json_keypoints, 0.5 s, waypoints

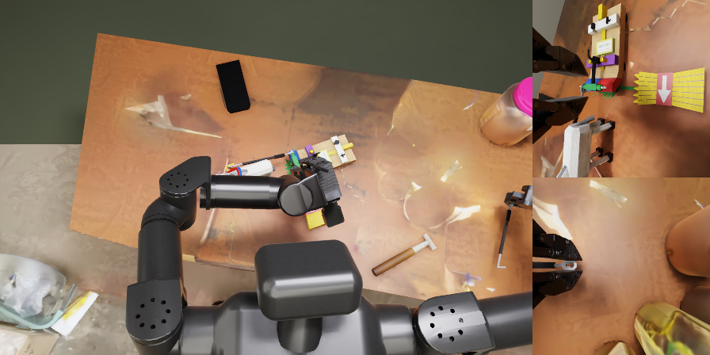R 360 -686 78, 24 -9 -97, -36 -93 0, 15. L 450 -63 129, 47 14 -87, -35 94 -4, 32. Camera 13 58 1315, 32 -1 -95, -1 -100 1
{"right": {"points": [330.7, -674.3, 193.7, 366.4, -669.2, 77.9, 353.7, -701.8, 77.8]}, "left": {"points": [392.6, -79.6, 233.5, 440.5, -38.9, 128.1, 458.6, -87.2, 130.3]}}

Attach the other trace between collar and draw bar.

{"right": {"points": [330.6, -674.2, 193.6, 363.6, -676.1, 77.8, 356.4, -694.7, 77.8]}, "left": {"points": [399.2, -41.8, 299.9, 393.1, -45.2, 177.2, 422.4, -87.9, 188.4]}}
